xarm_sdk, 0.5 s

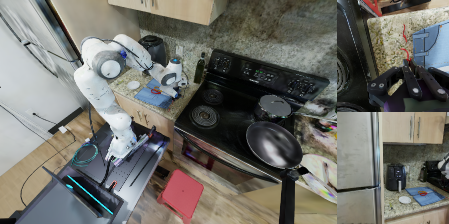R 417 -197 87, 0 0 -100, 25 97 0, 13. Camera -260 -488 881, 54 27 -80, 44 -90 -1
arm.set_servo_cartesian([417.1, -197.4, 87.1, 179.9, 0.1, 165.5])
arm.set_gripper_position(123)

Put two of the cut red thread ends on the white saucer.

arm.set_servo_cartesian([419.0, -196.9, 86.7, 180.0, 0.0, 165.5])
arm.set_gripper_position(2)
